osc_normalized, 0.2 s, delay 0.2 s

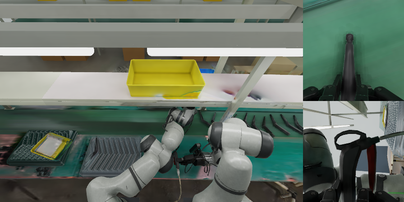R 245 -116 209, -11 98 18, -1 18 -98, 27. L 683 -261 19, 28 -10 -96, -33 -94 0, 26. Camera -68 53 1106, 68 0 -73, 1 -100 0

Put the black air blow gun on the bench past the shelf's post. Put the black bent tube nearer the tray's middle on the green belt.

[0.000, 0.000, 0.000, 0.000, 0.000, 0.000, 0.99, -0.002, 0.002, 0.008, -0.001, 0.002, 0.012, 0.04]
